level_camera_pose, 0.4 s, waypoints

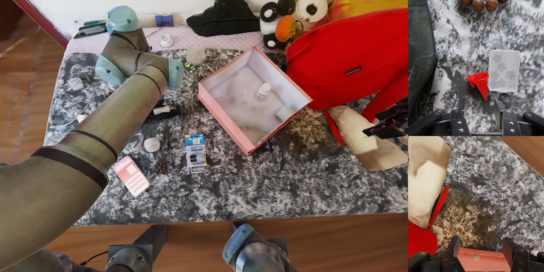R 475 422 148, 3 100 -1, -72 2 -69, 61. L -210 657 410, -1 100 0, -30 0 95, 41. Camera 713, 2 97 26, 100 -2 0
R619605287503600499428502431061 L448664353499600500470500595041

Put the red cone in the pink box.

R619605287503600499428502431062 L447665352499600500471500596040
